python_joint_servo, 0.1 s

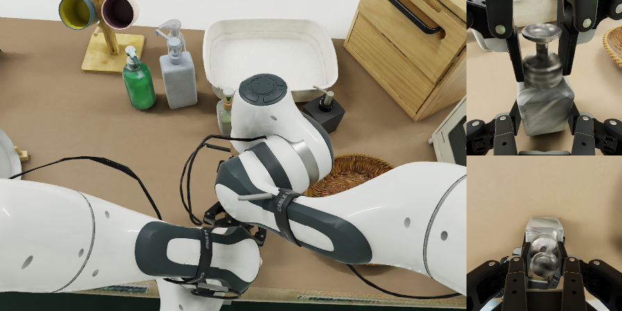R joints -15 -6 56 -132 6 128 49, 370 -47 87, 2 -1 -100, -19 -98 1, 35. L joints -30 6 -34 -146 125 134 -152, 364 -46 29, 85 -32 -43, -36 -93 0, 53. Camera -3 1 851, 52 -1 -86, 4 -100 4
right.servo_j([-0.258, -0.107, 0.970, -2.304, 0.106, 2.236, 0.853])
right.gripper.move(0.035)
left.servo_j([-0.521, 0.101, -0.592, -2.548, 2.184, 2.334, -2.655])
left.gripper.move(0.053)

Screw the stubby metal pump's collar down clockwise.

right.servo_j([-0.293, -0.124, 1.000, -2.309, 0.151, 2.228, 1.328])
right.gripper.move(0.000)
left.servo_j([-0.523, 0.097, -0.595, -2.552, 2.180, 2.330, -2.657])
left.gripper.move(0.014)
